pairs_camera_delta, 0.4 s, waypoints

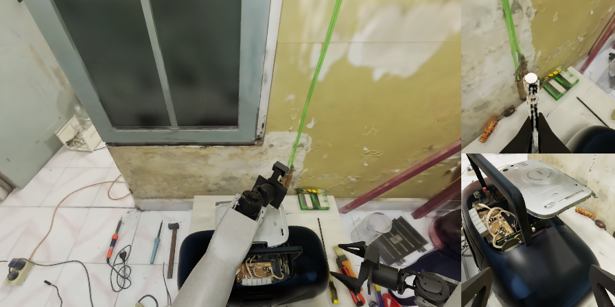R 325 321 685, -78 -7 63, 52 -65 56, 87. L 169 108 792, 57 -16 81, 75 50 -43, 5. Base. Camera 1035, -1 -65 -76

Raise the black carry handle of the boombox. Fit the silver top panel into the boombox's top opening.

R: position x=+0 y=-1 z=+0 grip=+1 | L: position x=+10 y=+6 z=-7 rotation rx=-0.1 ry=+0.4 rz=+0.1 grip=-5 | base forward=+0 left=+0 turn_left=+0.0
